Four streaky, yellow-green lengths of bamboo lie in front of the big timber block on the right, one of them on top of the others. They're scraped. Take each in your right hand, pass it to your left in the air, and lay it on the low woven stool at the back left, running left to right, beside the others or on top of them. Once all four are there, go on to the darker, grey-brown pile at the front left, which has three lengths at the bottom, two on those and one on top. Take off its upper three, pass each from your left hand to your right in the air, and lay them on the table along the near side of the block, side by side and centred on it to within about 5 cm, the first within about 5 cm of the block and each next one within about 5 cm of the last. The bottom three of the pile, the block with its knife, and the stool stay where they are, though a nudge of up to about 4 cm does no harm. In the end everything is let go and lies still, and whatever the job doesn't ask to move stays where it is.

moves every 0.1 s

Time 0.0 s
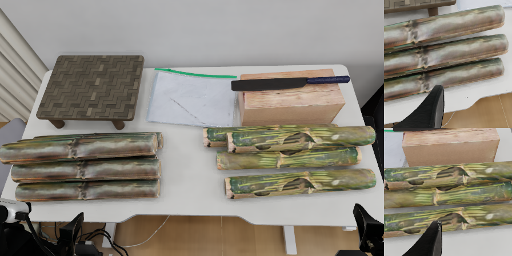C561 R577623277500561579600503497100 L429631275511568573599502484100

R500496505497497496500
R499493509495494492500
R499488520491488486500
R499482529489483481500
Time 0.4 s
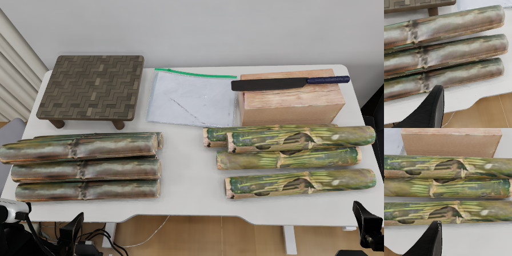C561 R576622280500568573600494505100 L429631275511568573599502484100

R498483539487479479500
R498485545486477478500
R499492551486475480500
R500497555486475480500
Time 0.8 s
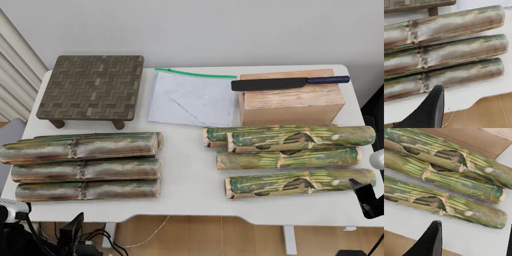C561 R575620294500581559592476533100 L429631275511568573599502484100

R502506559486473481495
R500513561486473484495
R502523562486471485500
R502530562486471486500
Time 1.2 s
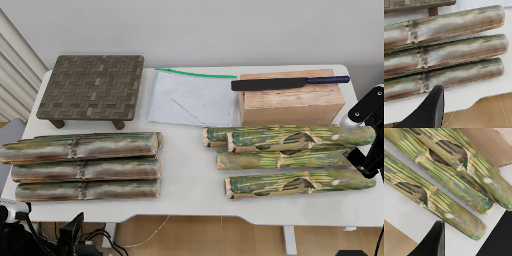C561 R575627312500591542572471563095 L429631275511568573599502484100

R503540561486470489500
R503547560486470490500
R504555555487471492500
R504560551487471494500
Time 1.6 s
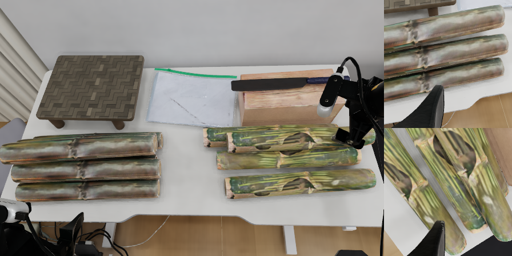C561 R576644329499597523543480588095 L429631275511568573599502484100

R505566543488472496495
R505570538488473497495
R505571529489474498500
R505571524489476499500
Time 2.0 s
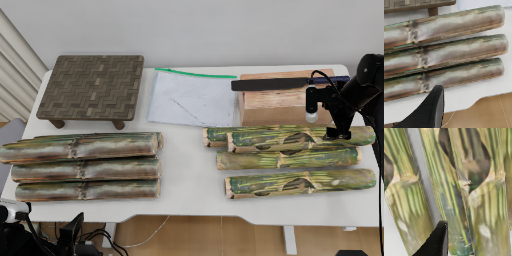C561 R577668339497600507514494599091 L429631275511568573599502484100

R504559516492480500500
R503547511494485501500
R502526507497491501500
R502511505499496501500
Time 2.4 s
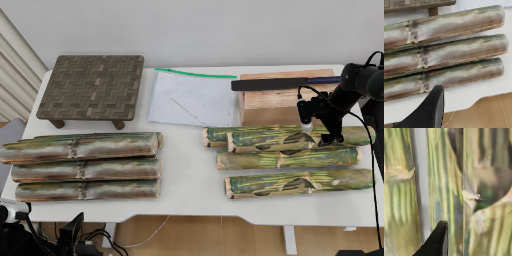C561 R578683341496600499498501600091 L429631275511568573599502484100

R502502504
R502500503
R501500502
R501501502
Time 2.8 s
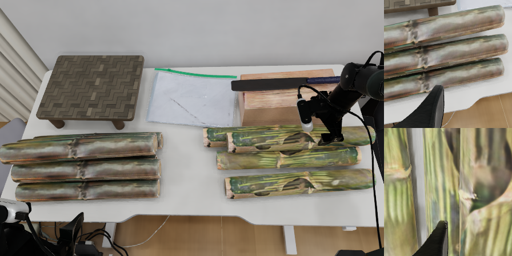C561 R578683342496600499497501600091 L429631275511568573599502484100

R501501502
hold
hold
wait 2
R500516499
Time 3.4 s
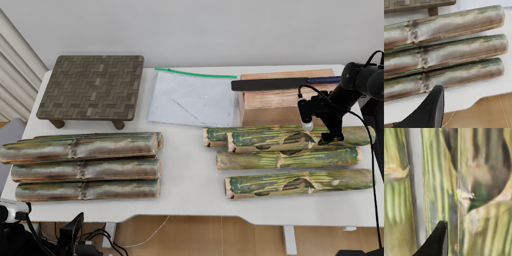C561 R578684342495600499497501600091 L429631275511568573599502484100

R500532498
R500543498
R499546496
R498536496
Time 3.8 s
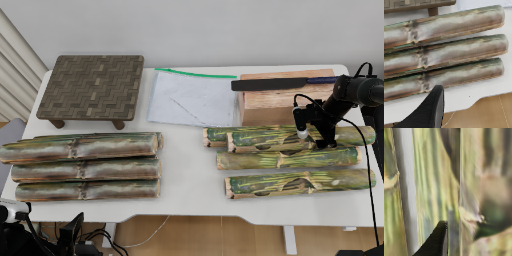C561 R578696343495600500497500600091 L429631275511568573599502484100

R498527496
R498516496
R498509496
R498505495499499500487 L503493508499498495500
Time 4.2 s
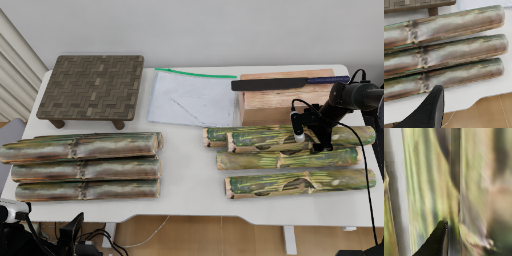C561 R578701343496600500498499600088 L430631276511568573599502484100

R498503495499499500487 L507486516497496490500
R498502495499499500460 L514476533495492481500
R498501494499499500466 L520469547494489474500
R498501495499499500479 L526469558493486470500
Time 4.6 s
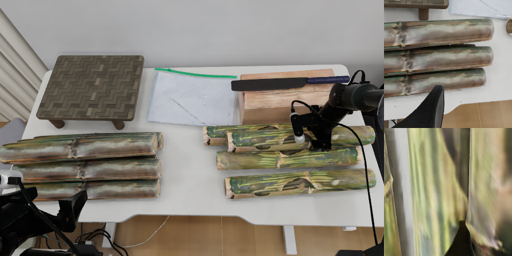C561 R578701342495600500497500600063 L434625285517571568598483493100

R498499497500500500482 L529472564492484469500
R493487498500500500482 L533480568490483469500
R488476499500501500482 L535487570489481469500
R469462501500504500490 L539496571488480470494
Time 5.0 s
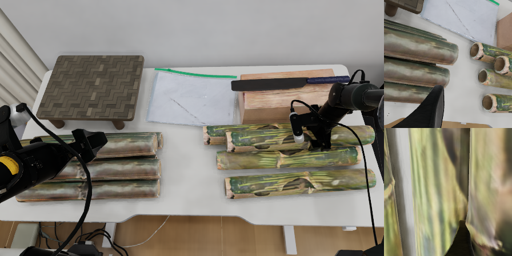C561 R576699342495600499498500600063 L445619306528573562587453515099

R452451504500507500490 L539503572487480472494
R440445503500509499490 L542512571486480473500
R436441502501510499490 L544519569486479474500
R435442501503511498490 L545528565486479476500
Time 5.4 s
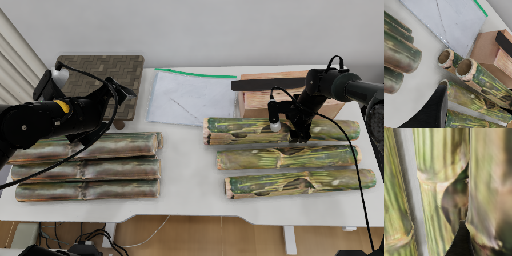C561 R557685343496600499506502600063 L459625328535576555566438543094

R435443501505512496490 L546534561486479477500
R434449506509512494490 L545539555487479479500
R434454510512512493490 L544542550487479481500
R432458515517513494490 L536537538490483485500
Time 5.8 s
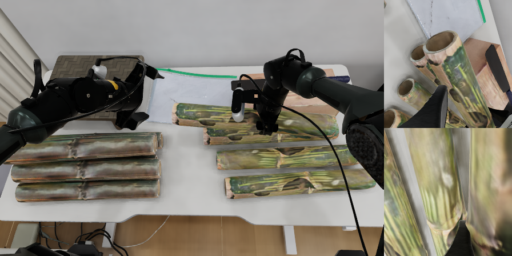C561 R535672345503600506517494598063 L473638345538577551540437566094

R431461518520513496490 L528530529492486488500
R430464516521513498490 L517516517496492493500
R430465513522513501490 L510506509499496496500
R442467509519511503490 L506499504
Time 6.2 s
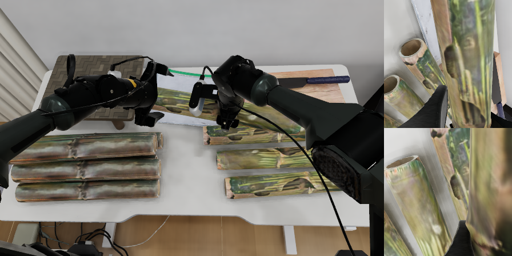C561 R512665348509597524528475593063 L477645350538578550529439573094

R454469507517509504490 L505498503
R474475507512506503490 L504499502
R490481508508504502490 L504499502
R498484508506503501490 L503499501
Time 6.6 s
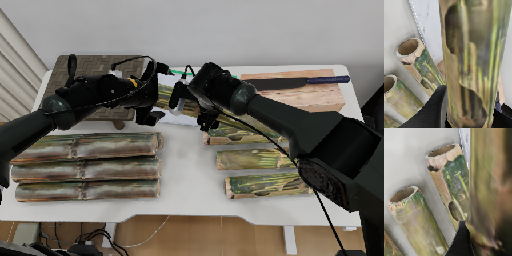C561 R503662348509595531532468589063 L478644351539577550529438573094

R499485508505502501490 L502499501
R498485508505501502490
R497484508505501502490
R497485507504501502490
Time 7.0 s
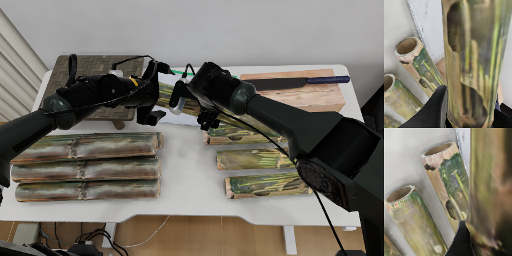C561 R504661349510594533533466588063 L479644351539577551528438573094

R497487505504501502490
R499491503
R500495501
hold
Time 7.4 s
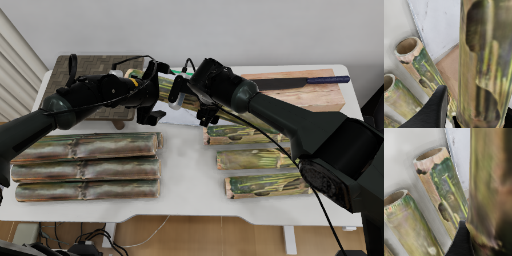C561 R504658351509593535535464587063 L479644351539577551528438573094

hold
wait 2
L506512507500500500490
L512525515500501500490
L516532520500501500494
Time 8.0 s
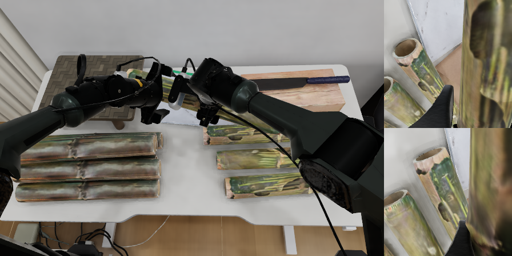C561 R504658351509593535535464587063 L481649354539577550528438574085

L517532521
L513523517
L510515513
L506507508
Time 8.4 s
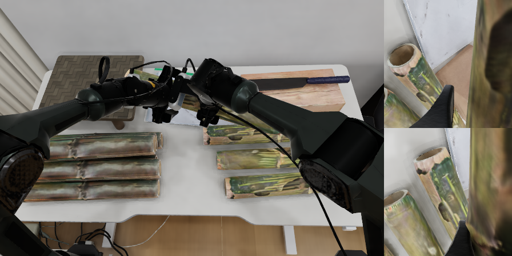C561 R504658351509593535535464587063 L485657359539577550528439574084

L504504504
L502501501501501500491
L501500500501501501491
L500499500501501501465
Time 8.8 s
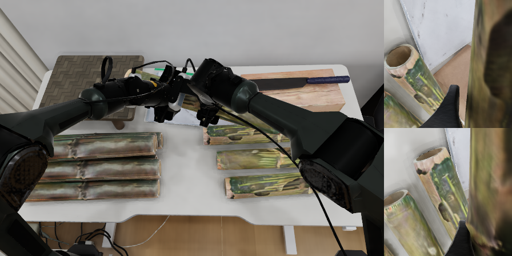C561 R504658351509593535535464587063 L486658360539577550528438573070

L500499499500501501469
L499499499500501500482
L499499499500501500484
L499500499500501501484
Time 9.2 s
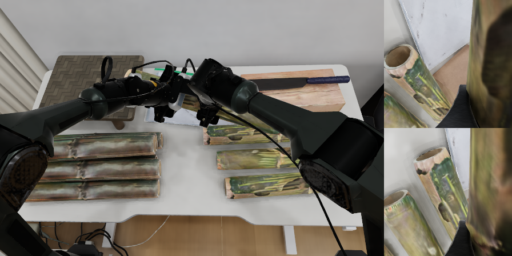C561 R503658351509593535535464587063 L486658360540577550528438573062

L499500498500501501484
R500500500499500500529
R500499500499500500529
R498487495499499500522
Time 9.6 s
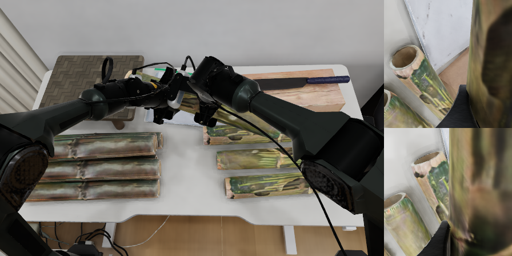C561 R503656351507593537535463586089 L485659359539578549530439573062

R498481488 L501495502
R510466480497498498500 L492495512501497499490
R522456473497496498500 L483496522501496499490
R544474472495492497500 L466496537501493499490
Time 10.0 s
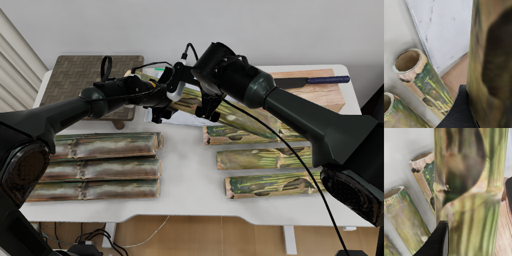C561 R505641347504592540533461586090 L483660361538579548531441574062

R560498473493489496500 L452495550502491499490
R570520473493489496500 L442494555502490498490
R571529473495489498500 L437494554502490498490
R569536474497490498500 L434494550503491498490
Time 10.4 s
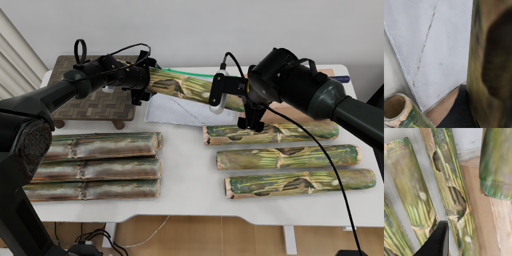C561 R527642338502593537523463590090 L464661378533579552524440577062

R568542477498491497500 L433494546503491498490
R566550481499492495500 L432494543503492498490
R565555483499493494500 L432493542503493497490
R563559484499493493500 L431493540504493497490
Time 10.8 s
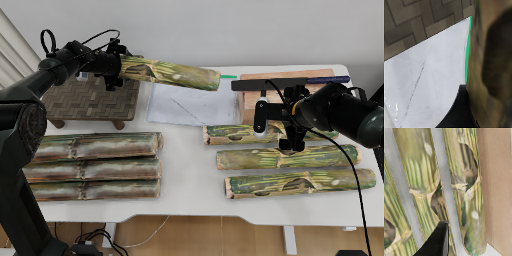C561 R549655332502592539514462591090 L442662392529578555517439577062

R562560484499493492500 L431493539505493497490
R559562481498492492496 L429494538505493497490
R556564478497491493500 L429496537505494497490
R549569469495489496495 L429499533504494497490
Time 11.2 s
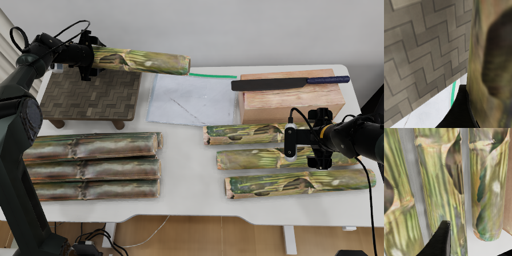C561 R568672327505591541505459591087 L418665405526576560512436576062

R543571461494489498500 L430501529504494497490
R530565451493489503495 L435504521503494497490
R518558444493490508500 L438506514502494498490
R504543448494492511500 L452514507502494498490
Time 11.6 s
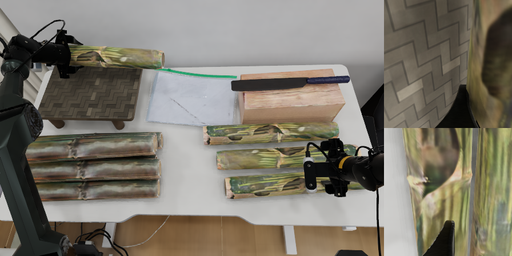C561 R578690314497592538497462592082 L397670412523575562508435575062

R495532454495494511500 L464521504502495498490
R494520469496496507500 L479525502502496498490
R495513479496497504500 L492524504503498498490
R497510484495499502500 L499509506504498498490
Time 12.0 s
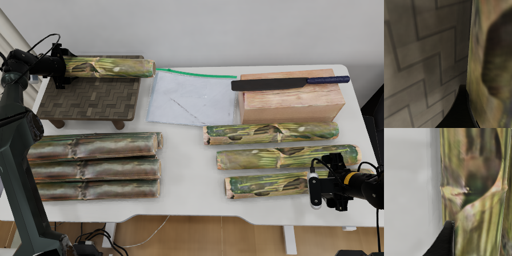C561 R577694309489591540496460591082 L389683411522576561505437577062

R498510484494500501500 L500496507504498498490
R499510484494500501500 L499487507504498499490
R499510484494500501500 L499484507504498499490
R499508488495500500500 L499484507504498499490
